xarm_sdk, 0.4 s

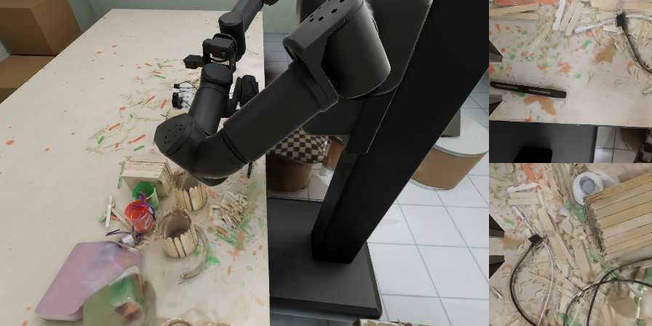R 281 -171 147, 0 0 -100, -30 -95 0, 17. L 176 -11 120, 2 -13 -99, -99 -12 -1, 31. Camera 115 634 703, 7 -69 -72, -99 -11 0
right.set_servo_cartesian([280.9, -171.0, 146.6, 179.8, 0.0, -17.5])
right.set_gripper_position(138)
left.set_servo_cartesian([176.3, -11.2, 119.9, -179.5, -7.6, -83.0])
left.set_gripper_position(250)

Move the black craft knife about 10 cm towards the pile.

right.set_servo_cartesian([279.3, -170.5, 145.7, 179.7, 0.2, -17.4])
left.set_servo_cartesian([163.0, -33.4, 80.9, -180.0, 0.2, -91.2])
left.set_gripper_position(243)
